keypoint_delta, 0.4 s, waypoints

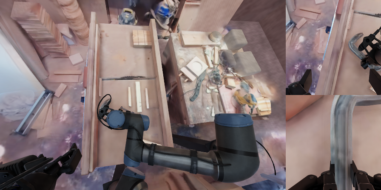R -82 777 45, -11 99 6, 46 0 89, 25. L -212 413 -78, -16 88 44, 95 1 32, 88. Camera 839, 13 95 28, 99 -14 0

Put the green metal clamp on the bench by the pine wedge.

R506453502507499522485499478
